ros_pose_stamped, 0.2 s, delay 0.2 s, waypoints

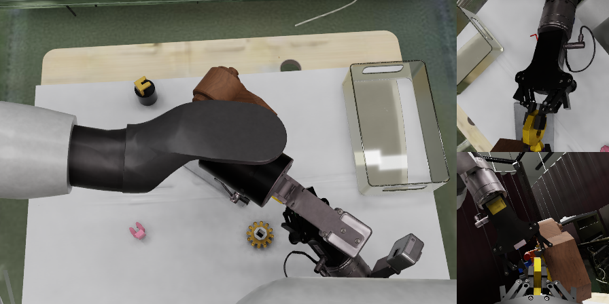R 288 -34 231, 64 60 48, 76 -55 -34, 9. L 316 9 240, 19 -14 -97, -78 58 -24, 23. Camera 112 64 964, 32 -1 -95, -3 -100 0
right_pose: {position: {x: 0.2884, y: -0.0335, z: 0.2308}, orientation: {x: -0.502, y: -0.091, z: -0.724, w: 0.464}}
right_gripper: {position: 0.0088}
left_pose: {position: {x: 0.3162, y: 0.0089, z: 0.2404}, orientation: {x: -0.448, y: 0.886, z: -0.107, w: 0.055}}
left_gripper: {position: 0.0230}

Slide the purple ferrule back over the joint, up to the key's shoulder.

right_pose: {position: {x: 0.2880, y: -0.0329, z: 0.2312}, orientation: {x: -0.502, y: -0.092, z: -0.724, w: 0.464}}
right_gripper: {position: 0.0000}
left_pose: {position: {x: 0.3142, y: 0.0066, z: 0.2414}, orientation: {x: -0.446, y: 0.887, z: -0.108, w: 0.055}}
left_gripper: {position: 0.0000}
